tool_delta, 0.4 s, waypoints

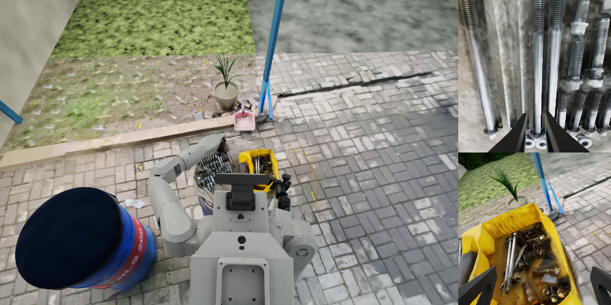R 305 1306 586, 3 36 93, 95 28 -14, 89. L -49 1418 804, 0 100 1, -94 1 -34, 18. Camera 1460, 0 86 50, 100 -1 0

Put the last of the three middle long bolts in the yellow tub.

L502501534500500500499
